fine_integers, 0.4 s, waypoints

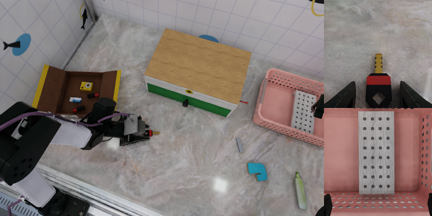R 535 -392 168, 40 -2 -92, 1 -100 2, 90. L 318 132 13, 34 -79 -50, -92 -40 0, 42. Camera 144 0 753, 36 14 -92, 35 -94 0
53507,-39163,16846,30541,173,6380,8988,31829,13240,1255,19499,-12827,11201,4219

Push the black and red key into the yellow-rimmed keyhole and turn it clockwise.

53457,-39154,16869,30576,167,6347,8984,31829,13240,1055,19556,-12801,11169,1212
